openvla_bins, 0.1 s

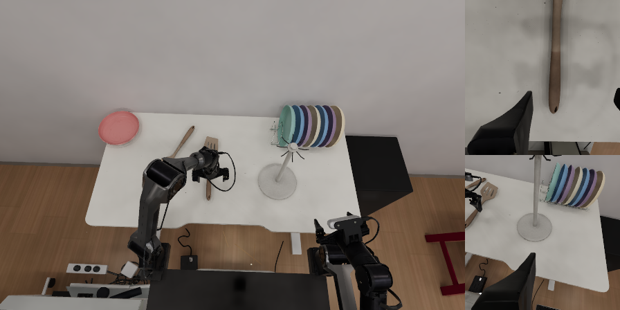R 316 205 828, -9 -39 92, 98 -21 1, 100. L -92 104 1140, -2 45 89, 100 -4 4, 100. Camera 1141, 2 -46 -89

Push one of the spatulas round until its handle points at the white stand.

126 126 129 121 123 136 255 128 131 136 129 125 120 255
